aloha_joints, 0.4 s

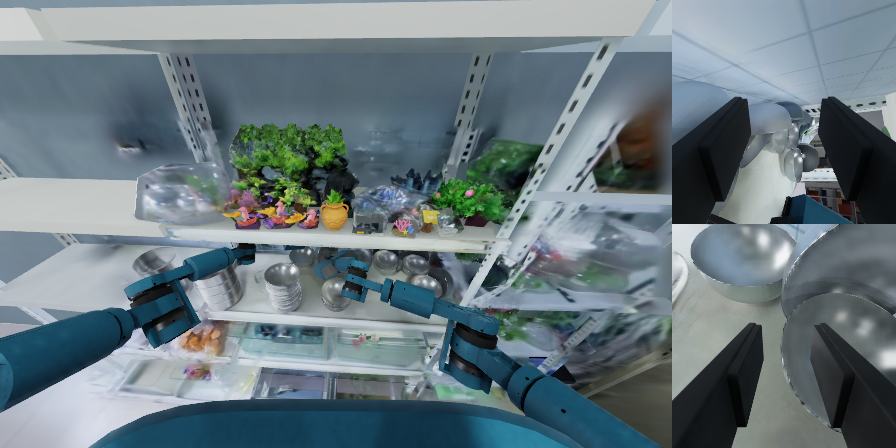R joints 150 -103 11 54 20 -48 -138, 666 52 80, 66 39 -65, 58 -81 10, 28. L joints -140 -87 150 -31 40 -37 -149, 755 61 165, 43 -87 -26, -13 -34 93, 40. Torso joints 410. Base. Camera 58 1 712, 81 0 -58, 1 -100 0
[-2.439, -1.517, 2.613, -0.544, 0.694, -0.643, -2.593, 0.55, 2.612, -1.795, 0.198, 0.939, 0.355, -0.831, -2.417, 0.39, 0.410, 0.000, 0.000, 0.000]

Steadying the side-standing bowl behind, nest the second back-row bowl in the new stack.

[-2.442, -1.530, 2.582, -0.527, 0.743, -0.654, -2.642, 0.56, 2.616, -1.802, 0.195, 0.914, 0.362, -0.814, -2.421, 0.38, 0.410, 0.000, 0.000, 0.000]
